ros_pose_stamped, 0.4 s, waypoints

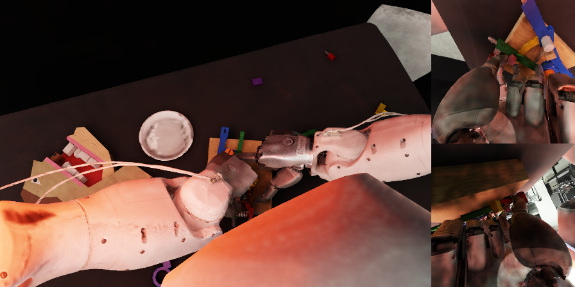R 346 -79 60, -11 63 -77, -93 -35 -15, 78, tips -66 -47 199, -64 -141 200, -28 -77 96, -8 -81 89, 9 -88 81. L 321 -47 75, -5 -3 -100, 79 -61 -2, 19, tips -51 78 193, -49 106 193, -29 79 95, -10 81 92, 9 87 82. Camera 186 62 801, 34 -14 -93, -37 -93 0
right_pose: {position: {x: 0.3457, y: -0.0789, z: 0.0601}, orientation: {x: -0.787, y: 0.514, z: 0.233, w: 0.250}}
right_gripper: {position: 0.0782}
right_thumb: {thumb_x: -0.0658, thumb_y: -0.0473, thumb_z: 0.1988}
right_index: {index_x: -0.0643, index_y: -0.1408, index_z: 0.2001}
right_middle: {middle_x: -0.0281, middle_y: -0.0768, middle_z: 0.0962}
right_ring: {ring_x: -0.0080, ring_y: -0.0812, ring_z: 0.0894}
right_little: {little_x: 0.0095, little_y: -0.0885, little_z: 0.0807}
left_pose: {position: {x: 0.3209, y: -0.0469, z: 0.0746}, orientation: {x: 0.897, y: 0.441, z: -0.029, w: 0.002}}
left_gripper: {position: 0.0189}
left_thumb: {thumb_x: -0.0514, thumb_y: 0.0783, thumb_z: 0.1932}
left_index: {index_x: -0.0489, index_y: 0.1056, index_z: 0.1928}
left_middle: {middle_x: -0.0287, middle_y: 0.0787, middle_z: 0.0953}
left_ring: {ring_x: -0.0097, ring_y: 0.0808, ring_z: 0.0916}
left_little: {little_x: 0.0088, little_y: 0.0875, little_z: 0.0816}

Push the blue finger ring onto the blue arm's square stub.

right_pose: {position: {x: 0.3395, y: -0.0894, z: 0.0836}, orientation: {x: -0.787, y: 0.514, z: 0.232, w: 0.249}}
right_gripper: {position: 0.0805}
right_thumb: {thumb_x: -0.0657, thumb_y: -0.0477, thumb_z: 0.1989}
right_index: {index_x: -0.0640, index_y: -0.1402, index_z: 0.2002}
right_middle: {middle_x: -0.0280, middle_y: -0.0766, middle_z: 0.0963}
left_pose: {position: {x: 0.3130, y: -0.0243, z: 0.1027}, orientation: {x: 0.877, y: 0.478, z: -0.043, w: 0.024}}
left_gripper: {position: 0.0592}
left_thumb: {thumb_x: -0.0564, thumb_y: 0.0685, thumb_z: 0.1963}
left_index: {index_x: -0.0533, index_y: 0.1168, index_z: 0.1966}
